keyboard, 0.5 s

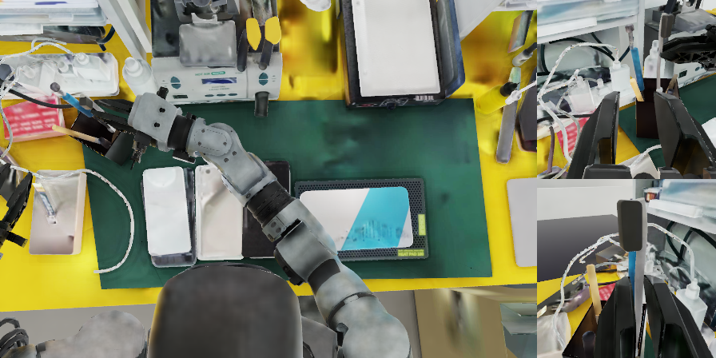R -211 700 184, -96 -1 29, 29 2 96, 8. L -306 668 85, 39 19 90, 91 7 -41, 25. Camera 854, 3 99 12, 100 -3 0

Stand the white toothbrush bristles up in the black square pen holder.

R> f8 x8
